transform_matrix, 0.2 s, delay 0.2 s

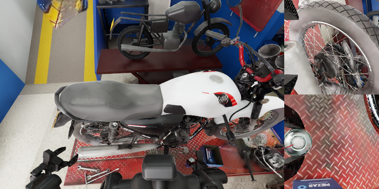R 218 -355 178, 48 0 -88, -3 -100 -1, 56. L 266 551 490, 72 -39 -57, -48 -88 1, 105. Camera -61 75 1482, 63 -3 -78, -6 -100 -1
right matrix: 0.875 -0.034 0.483 0.218 -0.037 -0.999 -0.004 -0.355 0.483 -0.014 -0.875 0.178; gripper: 0.056
left matrix: 0.506 -0.476 0.719 0.266 -0.267 -0.879 -0.395 0.551 0.820 0.008 -0.572 0.490; gripper: 0.105

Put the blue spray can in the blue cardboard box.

right matrix: 0.866 -0.038 0.499 0.230 -0.034 -0.999 -0.017 -0.410 0.499 -0.002 -0.867 0.256; gripper: 0.015
